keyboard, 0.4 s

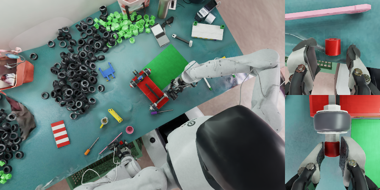R 188 1196 84, -39 85 -36, -67 0 74, 23. L -140 1251 -276, -30 87 40, 80 0 60, 43. Camera 1265, 0 100 4, 100 0 0

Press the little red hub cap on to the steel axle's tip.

R> x23 L> r2 x43
